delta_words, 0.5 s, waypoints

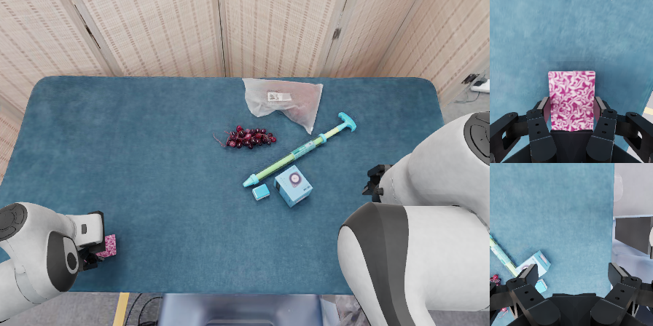R 232 553 128, 3 100 4, -3 4 -100, 85. L -404 830 109, 1 100 0, 24 0 -97, 52. Camera 864, -1 92 39, 100 1 0

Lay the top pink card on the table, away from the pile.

L right 8 down 10 tipaway 0 close 40
